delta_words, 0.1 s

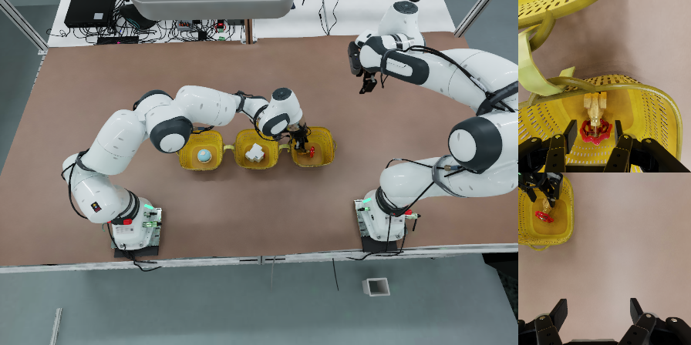R 404 911 751, -3 100 4, -5 -4 100, 79. L 202 1132 585, 36 93 -11, 23 2 97, 51. Camera 1197, -1 93 37, 100 1 0

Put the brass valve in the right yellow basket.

R open 1 L left 4 up 79 away 1 tipaway 0 close 1
